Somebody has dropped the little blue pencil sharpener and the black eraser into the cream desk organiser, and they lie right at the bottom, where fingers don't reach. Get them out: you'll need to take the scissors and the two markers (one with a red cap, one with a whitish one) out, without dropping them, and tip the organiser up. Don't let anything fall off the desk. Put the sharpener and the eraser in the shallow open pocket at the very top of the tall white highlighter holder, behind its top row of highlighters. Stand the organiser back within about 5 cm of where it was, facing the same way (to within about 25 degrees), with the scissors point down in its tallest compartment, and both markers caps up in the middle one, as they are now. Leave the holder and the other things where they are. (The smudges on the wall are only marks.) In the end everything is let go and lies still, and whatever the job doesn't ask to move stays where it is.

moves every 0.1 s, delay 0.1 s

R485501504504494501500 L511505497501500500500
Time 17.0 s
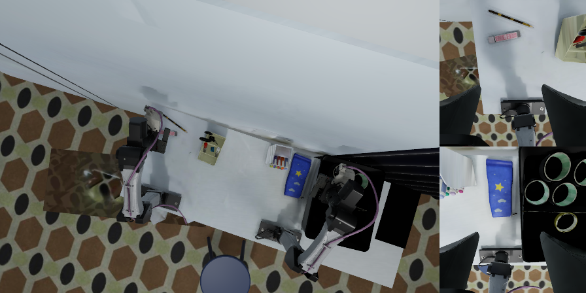C587 R604791229515589544595499470087 L434792279514589542595500469087

R470502509507489502500 L521510493503501499500
R468498508508488502500 L521509492503500499500
R463492507511487503500 L521505489505499498500
R460492509514485504500 L524506490506498498500
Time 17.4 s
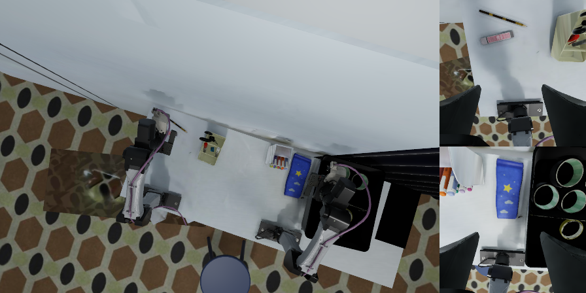C587 R597793232509587549598501480087 L440797277516589543594499466087

R463494508511487504500 L520505491505498498500
R461495507511486505500 L521507491504497498500
R458495510512485505500 L523508491505497498500
R463495507510487505500 L520507491504497499500
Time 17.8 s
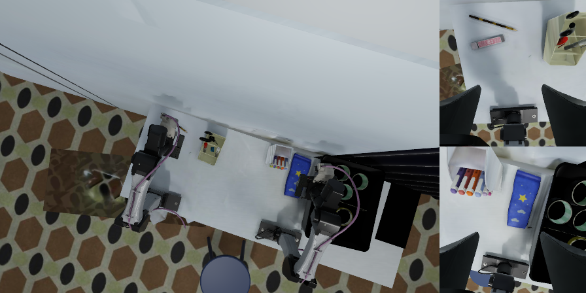C587 R585794236499581558600504496087 L449801274518587546593499464087

R461495506510487505500 L519506491504497499500
R458495508512485505500 L522507493506497498500
R463495505510487505500 L518506494505497498500
R462496504510487506500 L518507493505496498500
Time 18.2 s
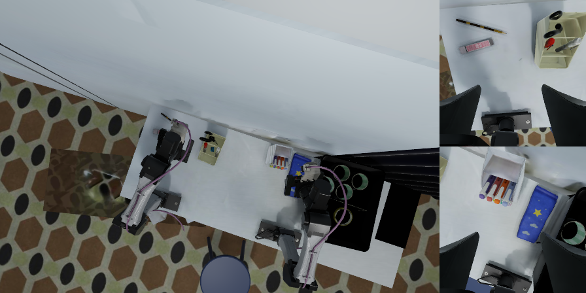C587 R574795239487575565599507512087 L457805271520586548593499462087

R459497508511486506500 L521508494505496498500
R463497505509487505500 L519507494505497498500
R462499505508487505500 L519508495505497498500
R460500507510486506500 L520509495505497498500
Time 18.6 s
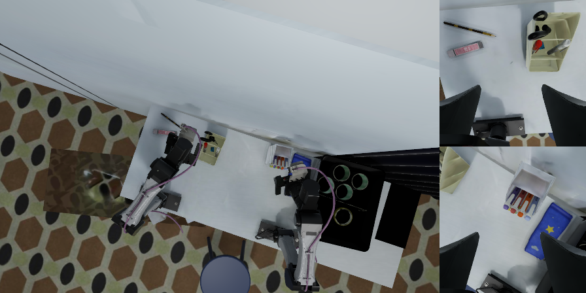C587 R563796243476568569596508526087 L465809269521584550593500462087

R464500505509487505500 L518507495505497498500
R464503505508486505489 L518508496505496498490
R462504508509485505489 L520510498505496498490
R464504506508486505493 L518509498505497498494
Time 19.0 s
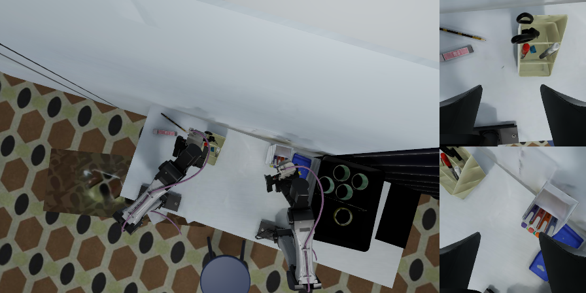C587 R552799248463560571591508541077 L473812267523581553592499461078

R464508506508486505485 L518511499504497499491
R463511509509485505486 L519514500504497499491
R464514509508485504492 L520515500503497499495
R464518509506485503485 L519516499503498500491
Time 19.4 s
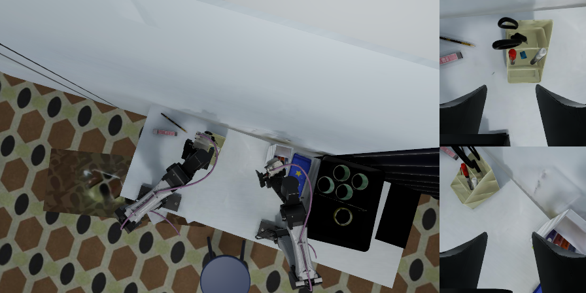C587 R541803252451551571584507553063 L480817266525579556592499461069

R464520511506484503485 L520515500504498500491
R466520510506485502492 L519514500504498500495
R475515505504488502500 L512511501503497500500
R478511503504489501486 L509508501502497500492
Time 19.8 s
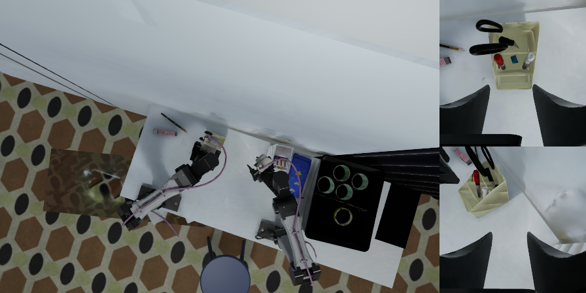C587 R532810257441545567577505564049 L486821265525578558592500460061

R479507504505490502486 L509507501503497499492
R479508504504490501491 L510507501503498499495
R482509502503491501500 L508507501
R485507502503492501500 L506506501
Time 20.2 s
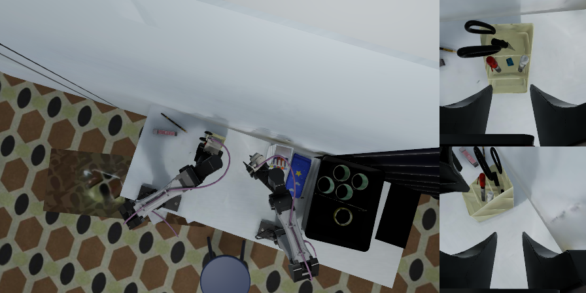C587 R527813259436542565572503569035 L489823265526577559592500461053

R486505501503493501500 L506505501
R487504500502494501500 L506504501
R487503500502494501500 L506504501
R488503501503494501500 L505504502502499499500
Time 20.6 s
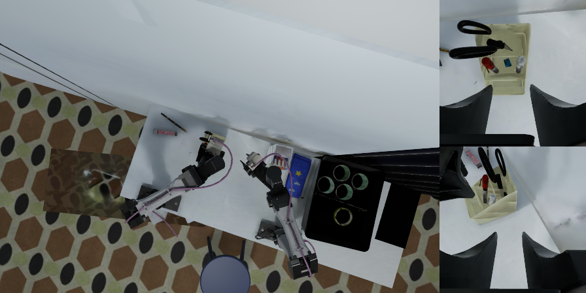C587 R524814261434540563570502572035 L491825264525577559592500461053

R489503501503494501500 L505503502
R491503499502495501500 L503502501
R493501497501496500500 L502501501
R493499497501496500500 L502501501
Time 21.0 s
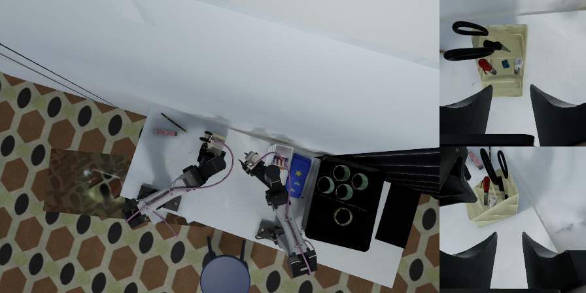C587 R523816261432538563568501573035 L492825264526576559592499461053

R494498498501497500500 L501501502
R495498498501497501500 L501501502
R495498498501497501500 L501501502
R496498498
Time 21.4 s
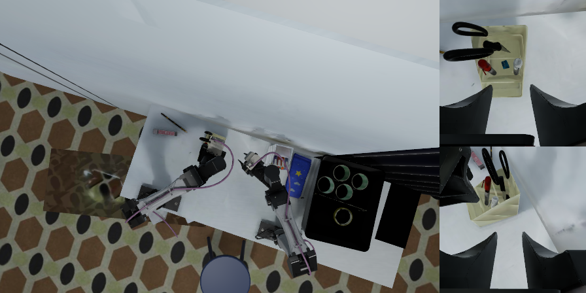C587 R522816261431538562567501574035 L492825265526576560592499461053

R497499499
R498499500
hold
hold
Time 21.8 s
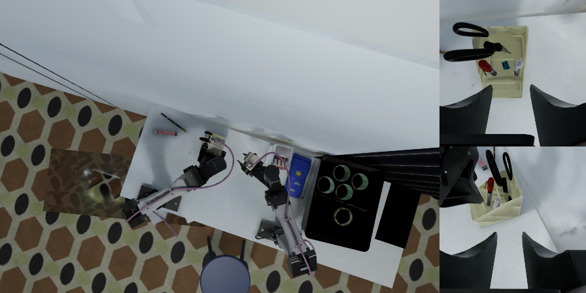C587 R521815261430537561566501575035 L492826265525575561592500462053

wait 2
L501509505500500496507
L501517510499501492507
L498521509498502492505
L496516508497502492500
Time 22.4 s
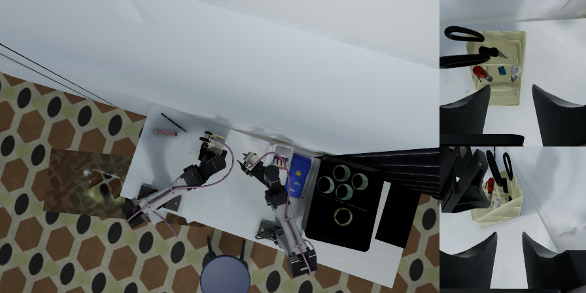C587 R521815261430537561566501575035 L493832268529573562593494463060

L499508505498503494500
L501502504499504495500
L503500504499504496500
L502501504499503498500
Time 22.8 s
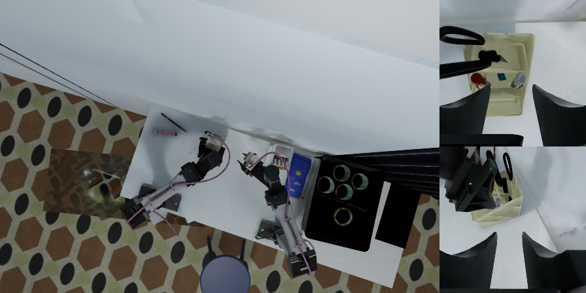C587 R521815261430537561566501575035 L494835270533572561592490463060

L502503504499503499500
L502505504
L501507504
L500505503
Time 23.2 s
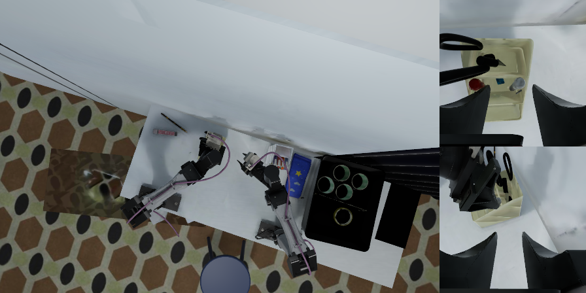C587 R521815261430537561566501575035 L495836271534571561592489462060

L500503502
hold
hold
hold
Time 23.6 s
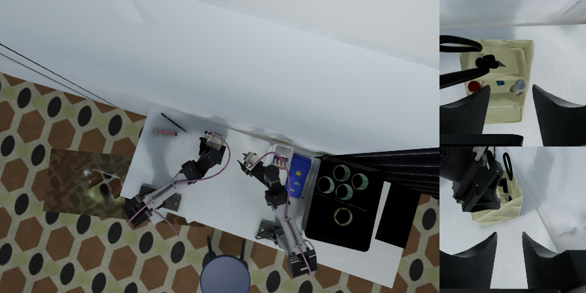C587 R521815261430537561566501575035 L495837272534572561592489462060

L499501501499502499461
L500500500499502499461
L500500499499501500478
hold
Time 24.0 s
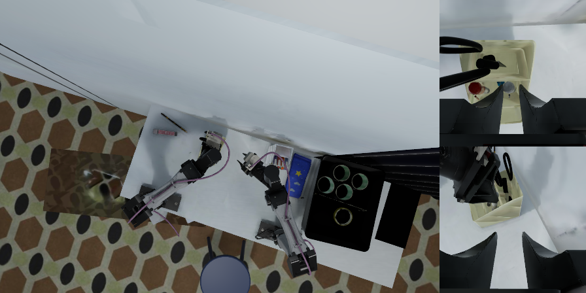C587 R521815261430537561566501575035 L495837272535572560591488461022

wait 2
L501506500498500501500
L501514500497500503500
L501513500497500503500
L501507500
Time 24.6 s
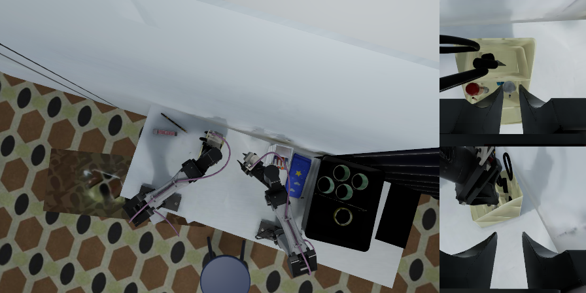C587 R521815261430537561566501575035 L495841271534575557591489460022

hold
hold
hold
hold
L501499501500499500488
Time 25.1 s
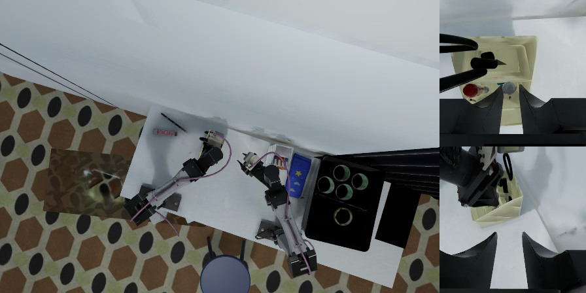C587 R521815261430537561566501575035 L495841271533575557591489460022

L501499501500499500488
L501499501500499500493
hold
hold
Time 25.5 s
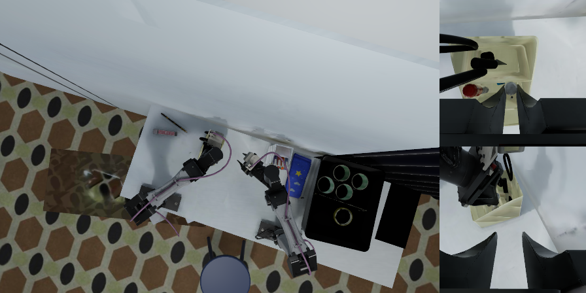C587 R521815261430537561566501575035 L495841271533575557591489461014

hold
L504493504502500498505
L507487506503500497500
L507477506505500498500
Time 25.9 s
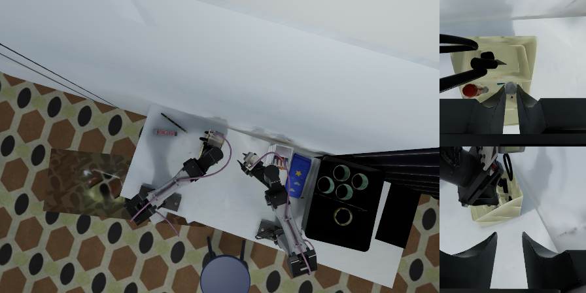C587 R521815261430537561566501575035 L495841271533575557591489461014

L506467506507500500500
L503457505508499501500
L502451504509500501500
L502443504510500500500
